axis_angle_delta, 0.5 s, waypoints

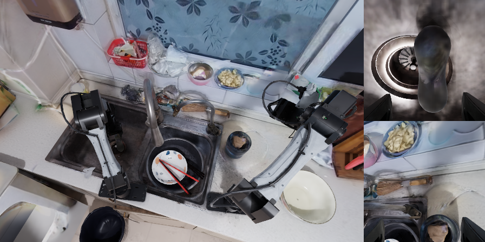R 264 -318 519, 74 18 -65, -11 -91 -39, 66. L 296 383 73, -13 -5 -99, 46 -89 -1, 61. Camera -155 -16 1065, 52 3 -85, 11 -99 3

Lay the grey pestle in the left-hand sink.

right position: 0.0 0.0 0.0
left position: 0.2 -0.1 13.0; rotation: 0.39 -0.92 -0.07 6.6; gripper: 6.2
